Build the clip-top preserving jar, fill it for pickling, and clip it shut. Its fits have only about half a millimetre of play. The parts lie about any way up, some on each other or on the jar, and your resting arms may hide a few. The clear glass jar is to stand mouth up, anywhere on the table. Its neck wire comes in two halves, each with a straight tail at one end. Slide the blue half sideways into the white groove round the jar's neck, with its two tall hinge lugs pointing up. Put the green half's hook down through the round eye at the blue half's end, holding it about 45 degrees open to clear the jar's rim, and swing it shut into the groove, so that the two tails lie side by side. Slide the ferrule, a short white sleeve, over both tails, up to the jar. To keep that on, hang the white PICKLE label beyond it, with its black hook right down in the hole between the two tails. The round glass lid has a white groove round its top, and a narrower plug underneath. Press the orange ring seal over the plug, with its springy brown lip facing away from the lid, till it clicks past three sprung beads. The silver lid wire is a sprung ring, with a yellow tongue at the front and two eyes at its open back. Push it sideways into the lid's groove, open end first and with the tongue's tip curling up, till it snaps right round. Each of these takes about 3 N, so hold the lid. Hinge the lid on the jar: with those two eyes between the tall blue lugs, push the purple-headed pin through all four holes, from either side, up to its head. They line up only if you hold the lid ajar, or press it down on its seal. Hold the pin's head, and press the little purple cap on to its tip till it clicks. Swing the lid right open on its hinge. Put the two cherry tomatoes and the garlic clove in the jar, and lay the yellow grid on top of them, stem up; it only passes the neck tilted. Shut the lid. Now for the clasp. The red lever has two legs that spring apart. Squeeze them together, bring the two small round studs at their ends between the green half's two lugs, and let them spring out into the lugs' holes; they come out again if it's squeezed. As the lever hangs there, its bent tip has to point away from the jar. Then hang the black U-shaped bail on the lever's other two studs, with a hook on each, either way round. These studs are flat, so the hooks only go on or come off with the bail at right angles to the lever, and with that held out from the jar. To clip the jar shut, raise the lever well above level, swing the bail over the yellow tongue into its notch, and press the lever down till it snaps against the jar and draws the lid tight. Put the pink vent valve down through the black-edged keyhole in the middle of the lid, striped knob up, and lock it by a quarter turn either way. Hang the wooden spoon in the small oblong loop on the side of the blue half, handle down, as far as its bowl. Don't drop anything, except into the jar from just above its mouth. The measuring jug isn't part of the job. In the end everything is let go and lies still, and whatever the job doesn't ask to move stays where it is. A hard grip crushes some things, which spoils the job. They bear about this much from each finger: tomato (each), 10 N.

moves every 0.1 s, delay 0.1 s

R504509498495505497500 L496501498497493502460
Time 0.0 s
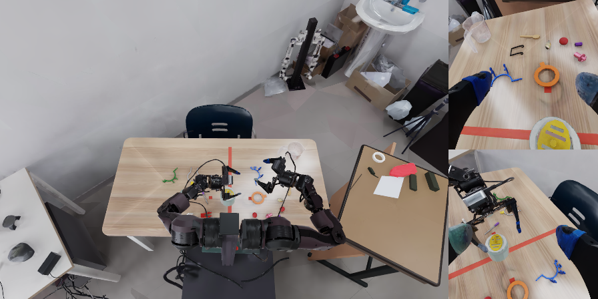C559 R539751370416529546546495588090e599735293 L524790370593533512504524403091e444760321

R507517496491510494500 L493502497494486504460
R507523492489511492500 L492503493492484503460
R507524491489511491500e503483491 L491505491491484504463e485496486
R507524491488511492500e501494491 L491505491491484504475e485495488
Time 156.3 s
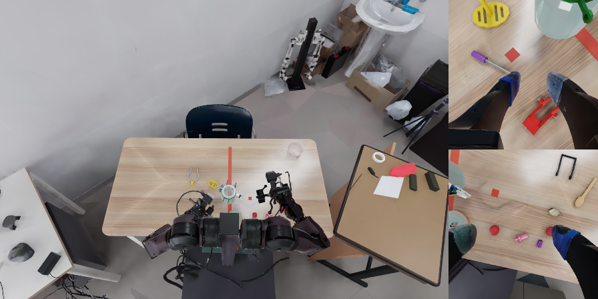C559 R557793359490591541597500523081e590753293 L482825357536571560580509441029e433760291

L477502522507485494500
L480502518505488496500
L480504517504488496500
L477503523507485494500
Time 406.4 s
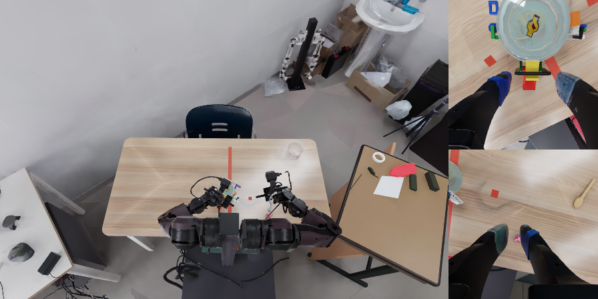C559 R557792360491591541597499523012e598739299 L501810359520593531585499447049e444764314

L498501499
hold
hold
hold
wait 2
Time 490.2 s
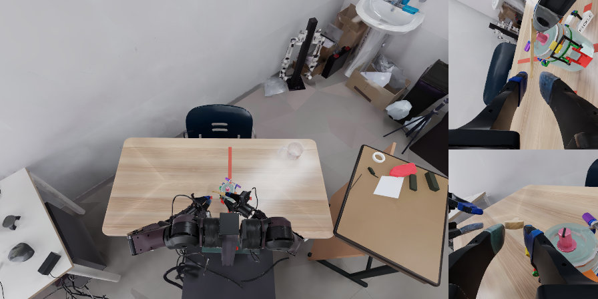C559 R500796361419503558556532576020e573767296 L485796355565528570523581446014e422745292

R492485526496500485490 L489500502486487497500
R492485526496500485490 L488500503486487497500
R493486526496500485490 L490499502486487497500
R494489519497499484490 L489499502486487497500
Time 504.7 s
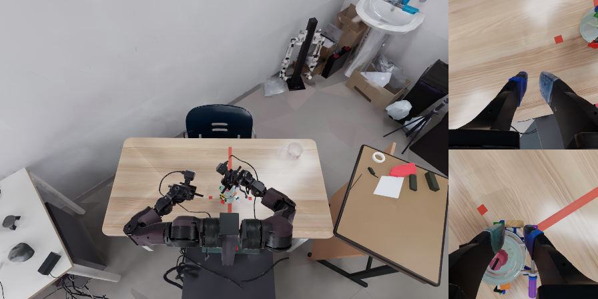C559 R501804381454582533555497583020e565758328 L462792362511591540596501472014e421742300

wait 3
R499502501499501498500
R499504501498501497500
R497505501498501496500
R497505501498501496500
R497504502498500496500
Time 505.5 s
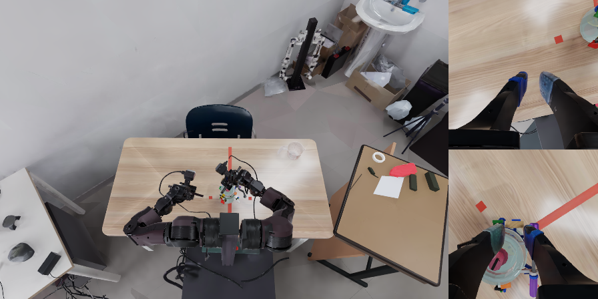C559 R501806381458585531556498583020e564758329 L462792362511591540596501472014e421742300

R497504502498500496500
R497503502
R497501501
R498499501
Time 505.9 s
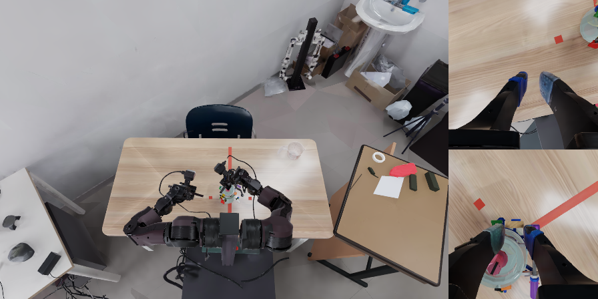C559 R501808381461587529557498582020e562758330 L462792362511591540596501472014e421742300

R498499501
R498498501
R498498501
R498499501
R498499500
R498499500
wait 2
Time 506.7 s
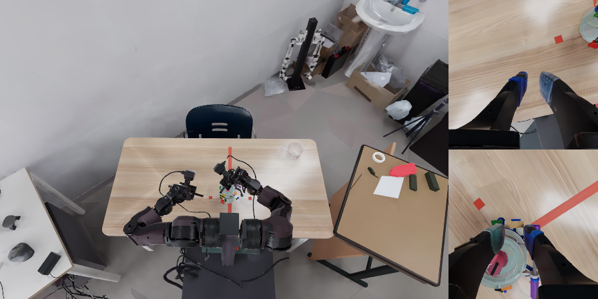C559 R501808381462588529557497582020e562758330 L462792362511591540596501472014e421742300

hold
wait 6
R500500501501500500514
R500500501501500500506
hold
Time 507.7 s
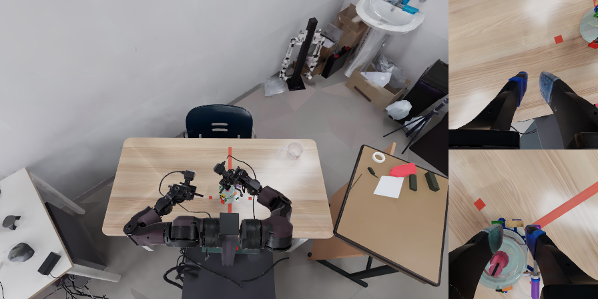C559 R500808381462588529556497583029e561758330 L462792362511591540596501472014e421742300

hold
hold
hold
hold
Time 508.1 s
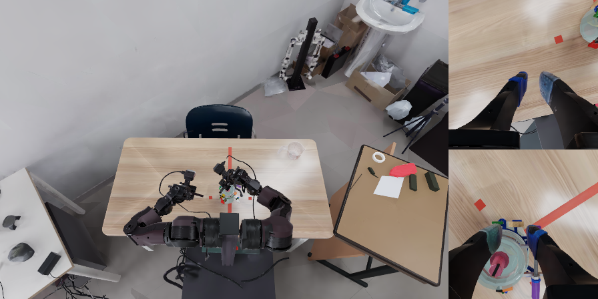C559 R500808381461588529556497583026e561758330 L462792362511591540596501472014e421742300

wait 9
R500493500
R500487500 L500500501
R503476499
R506468499
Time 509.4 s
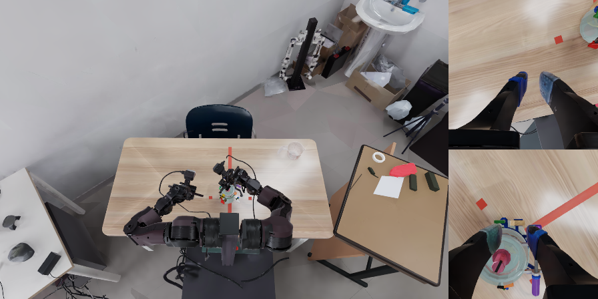C559 R500804380462588529556497583026e563757330 L462792362511591541596501472014e421742300

R519473496500507501500
R529482492499513501500
R527493491498511500500
R526498487498510500500
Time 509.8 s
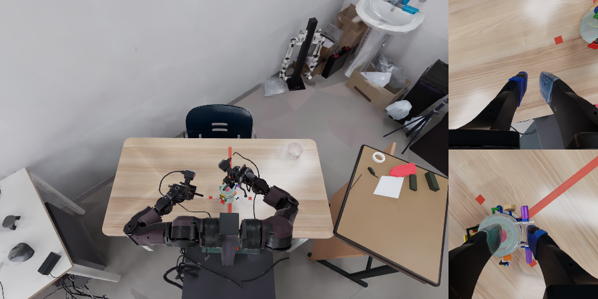C559 R509796378466588534566497575026e570756328 L462792362511591541596501472014e421742300

R530498486498512500500
R532499486497511500500
R532499486497511500500
R534499485498512500500
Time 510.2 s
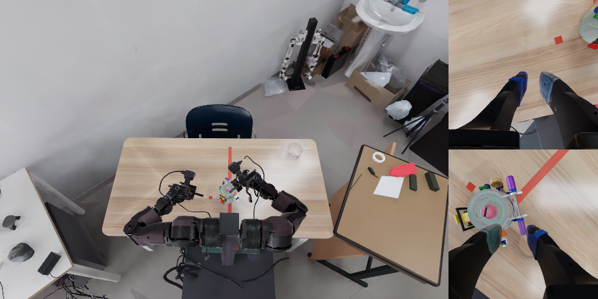C559 R520795374471588537576498564026e578755321 L462792362511591541596501472014e421742300

R532500486498511500500
R532499486498512500500
R533498486498513500500
R532498487498511500500
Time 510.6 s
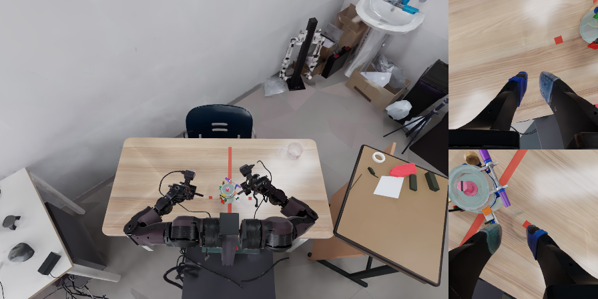C559 R533794369478589540586499550026e586752314 L462792362511591541596501472014e421742300

R532499486498511500500
R532498486498512500500
R531499487498511499500
R519499492499507499500
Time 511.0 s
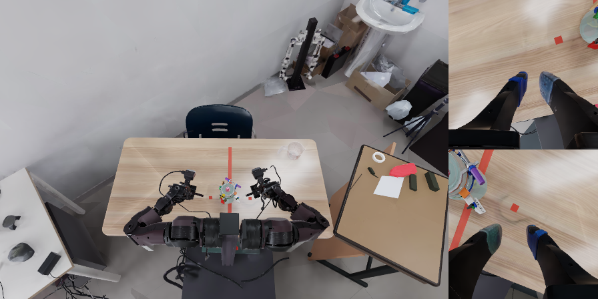C559 R545793364484590541593499537026e592747306 L462792362511591541596501472014e421742300

R515500492499505500500
R513499492499505501500e505496487
R516500493498506500500e505496488
R512500493498505500500
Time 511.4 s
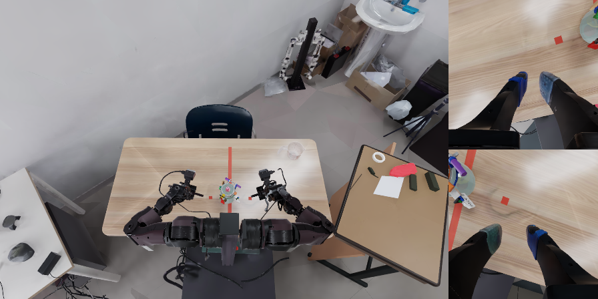C559 R551793362487590542595500530026e595744302 L462792362511591541596501472014e421742300

R510500494499504500500
R508499495499503500500
R508500495499503500500
R507499496
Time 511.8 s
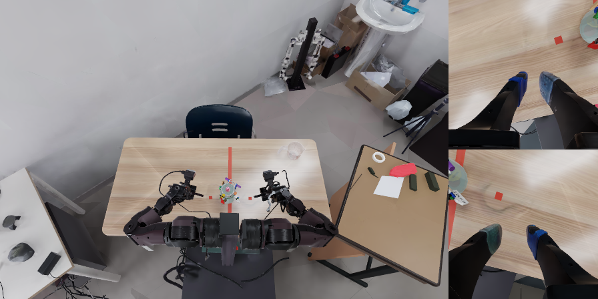C559 R555793361490590542597499525026e597742299 L462792362511591541596501472014e421742300

R507500496499503500500
R505500497
R502500497
R500499498
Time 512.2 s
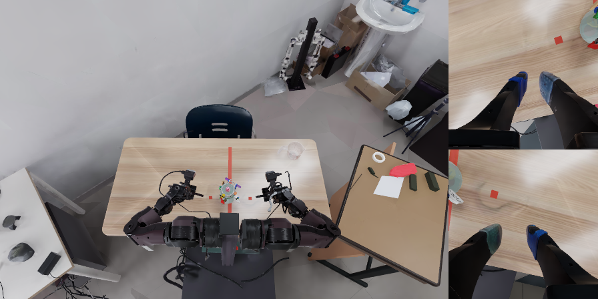C559 R557793360491591542597499523026e597741298 L462792362511591541596501472014e421742300

Re499504497
Re498504498
R498501499
R498501499
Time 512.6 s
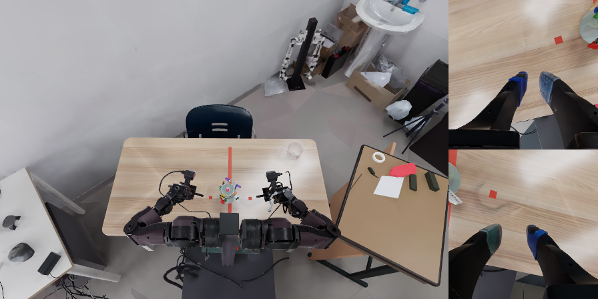C559 R557792360492590542598499522026e597741297 L462792362511591541596501472014e421742300

hold
hold
hold
hold
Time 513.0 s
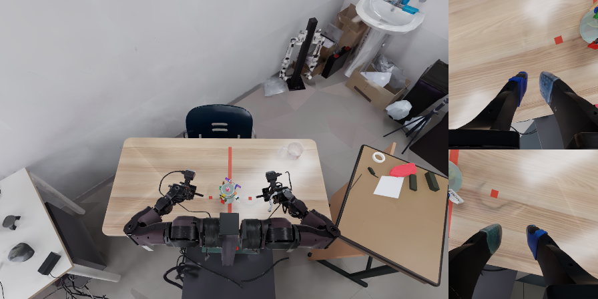C559 R557793360491591541597500522026e597741297 L462792362511591541596501472014e421742300

hold
hold
hold
hold
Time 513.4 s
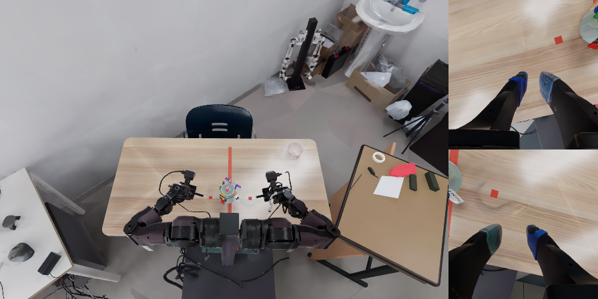C559 R557792360491591541597500522026e597741297 L462792362511591541596501472014e421742300

hold
hold
hold
hold
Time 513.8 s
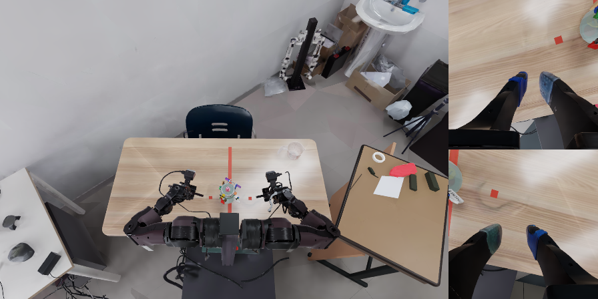C559 R557792360491591541597500522026e597741297 L462792362511591541596501472014e421742300

hold
hold
hold
hold
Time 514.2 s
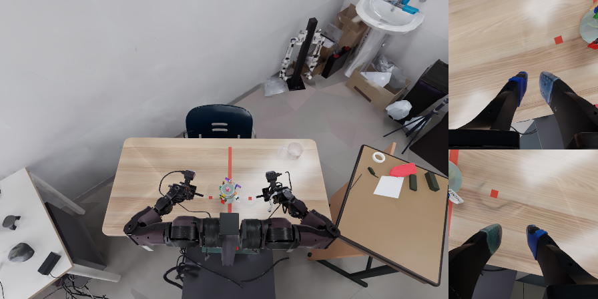C559 R557792360491591541597500522026e597741297 L462792362511591541596501472014e421742300

done
